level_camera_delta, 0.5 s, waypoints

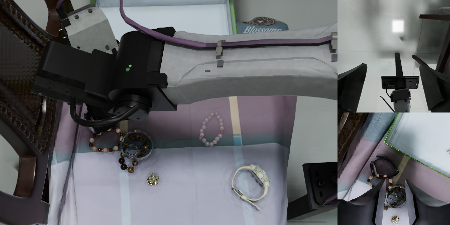R -97 596 260, -30 79 54, 87 0 48, 31. L -500 398 366, -1 89 45, 100 -2 5, 87. Camera 698, 0 93 36, 100 0 0

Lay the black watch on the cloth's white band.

R456518471520486512499 L500500500
